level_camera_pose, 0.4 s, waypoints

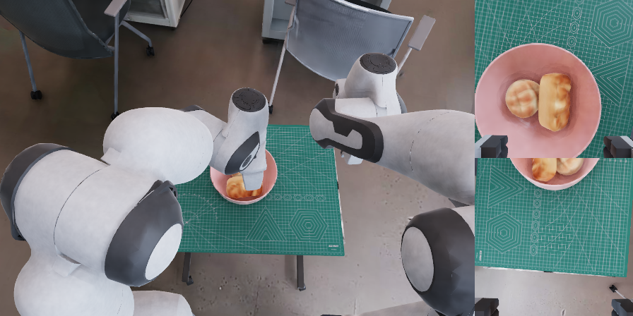R 272 849 503, 0 100 0, -5 0 100, 77. L 25 908 462, 0 100 1, 15 1 -99, 68. Camera 1120, 0 89 46, 100 0 0
R568712376500600500495500600077 L506727365500600501515501401068

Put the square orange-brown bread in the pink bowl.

done
